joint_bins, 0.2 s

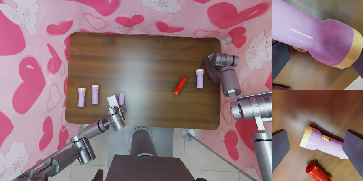R joints -15 96 55 19 -142 -60 -123, 513 -358 72, 0 0 -100, -88 -47 0, 74. L joints -92 -101 151 -99 3 110 7, 266 167 26, 0 1 -100, -92 -38 0, 82. Camera 333 58 1068, 5 0 -100, 5 -100 0

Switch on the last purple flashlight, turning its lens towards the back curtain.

128 128 128 128 128 128 128 234 129 129 128 129 128 128 128 237
